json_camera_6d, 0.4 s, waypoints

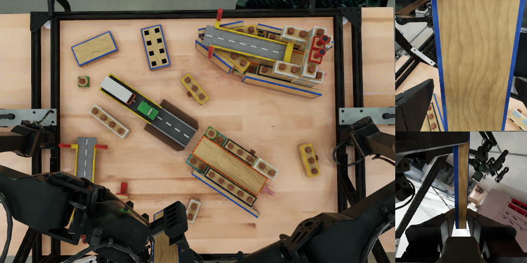R -30 279 442, -83 50 23, 54 66 52, 15. L -58 232 520, 54 67 51, -83 51 21, 79. Camera 851, 0 -2 -100
{"right": {"position": [-0.030, 0.279, 0.442], "rotation": [-0.112, -0.555, 0.824, 0.539, 0.663, 0.520], "gripper": 0.015}, "left": {"position": [-0.058, 0.232, 0.520], "rotation": [0.121, 0.544, -0.831, -0.832, 0.511, 0.213], "gripper": 0.079}}

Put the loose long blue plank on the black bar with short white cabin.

{"right": {"position": [-0.030, 0.279, 0.442], "rotation": [-0.113, -0.554, 0.824, 0.538, 0.663, 0.520], "gripper": 0.000}, "left": {"position": [-0.095, 0.188, 0.508], "rotation": [0.265, 0.523, -0.810, -0.775, 0.615, 0.144], "gripper": 0.080}}
